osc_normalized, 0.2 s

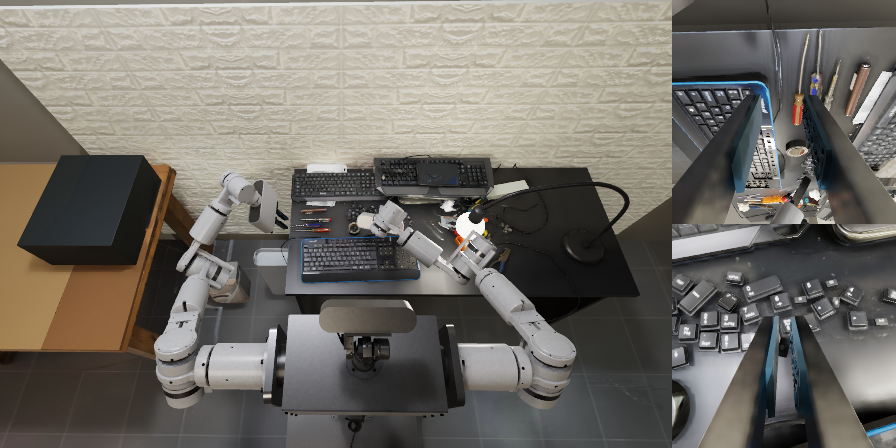R 606 -117 55, 60 -14 -79, -21 -98 2, 7. L 539 253 138, 7 -38 -92, 100 -1 8, 26. Camera -113 38 1283, 49 2 -87, 1 -100 -2

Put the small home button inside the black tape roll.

[-0.076, 0.244, -0.003, 0.009, -0.003, 0.310, 0.95, 0.000, 0.000, 0.000, 0.000, 0.000, 0.000, 0.46]
